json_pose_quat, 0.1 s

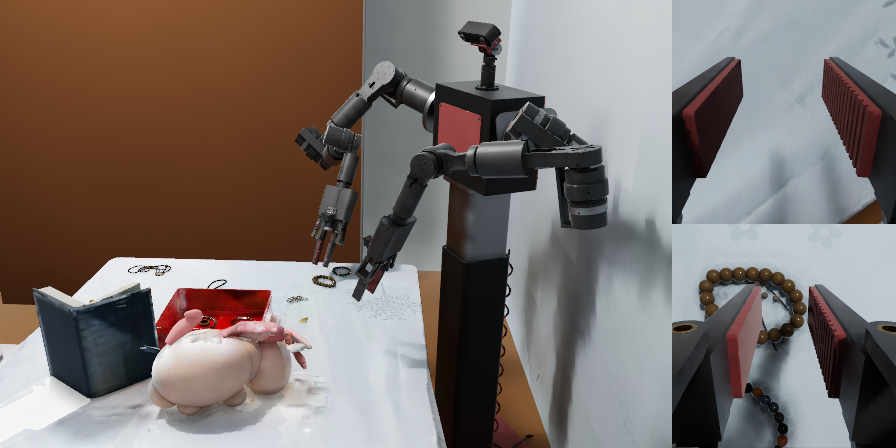R 427 -24 57, 42 33 -85, 62 -78 0, 26. L 448 355 134, 21 -35 -91, -85 -52 0, 44. Camera 1024 1738 847, -32 -88 -34, -94 34 0
{"right": {"position": [0.427, -0.024, 0.057], "rotation": [0.089, -0.907, -0.317, -0.262], "gripper": 0.026}, "left": {"position": [0.448, 0.355, 0.134], "rotation": [0.104, 0.852, -0.479, 0.183], "gripper": 0.044}}

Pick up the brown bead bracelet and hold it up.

{"right": {"position": [0.443, -0.019, 0.034], "rotation": [0.093, -0.907, -0.319, -0.258], "gripper": 0.030}, "left": {"gripper": 0.045}}
